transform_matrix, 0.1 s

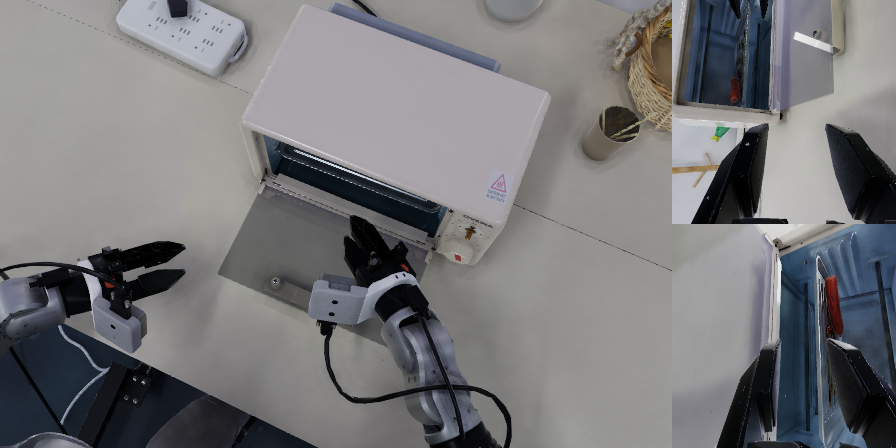R 351 38 93, 56 75 -35, 48 5 88, 31. L 230 210 82, 74 -57 -37, -47 -4 -88, 40. Camera 130 -51 822, 29 14 -95, 45 -89 0
right matrix: -0.675 0.481 0.560 0.351 0.657 0.045 0.753 0.038 0.337 0.876 -0.346 0.093; gripper: 0.031
left matrix: -0.486 -0.468 0.738 0.230 -0.824 -0.037 -0.565 0.210 0.292 -0.883 -0.368 0.082; gripper: 0.040

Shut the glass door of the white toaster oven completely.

right matrix: -0.664 0.481 0.572 0.333 0.665 0.030 0.746 0.008 0.341 0.876 -0.340 0.107; gripper: 0.032
left matrix: -0.452 -0.526 0.721 0.224 -0.838 -0.028 -0.546 0.181 0.307 -0.850 -0.428 0.057
